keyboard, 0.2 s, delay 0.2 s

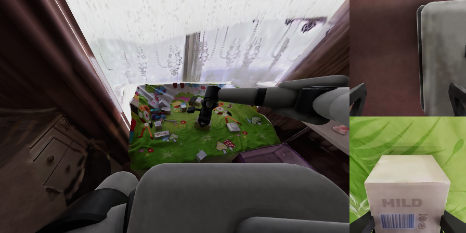R 180 488 409, 0 100 0, 35 0 94, 45. L -232 833 27, 1 98 21, 100 0 -6, 89. Base. Camera 535, 0 72 69, 100 0 0

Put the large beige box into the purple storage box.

R> d24 r24 s18 q2 j1 x2 L> x1
